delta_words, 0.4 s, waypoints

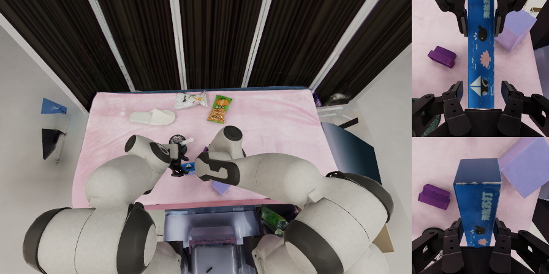R 9 959 330, -26 97 -1, 4 0 -100, 41. L -96 967 324, 54 84 2, 4 0 -100, 56. Camera 1087, 0 90 44, 100 0 0

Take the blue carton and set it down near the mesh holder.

R right 0 tipaway 0 close 40 L right 28 down 41 away 3 tipright 2 open 18
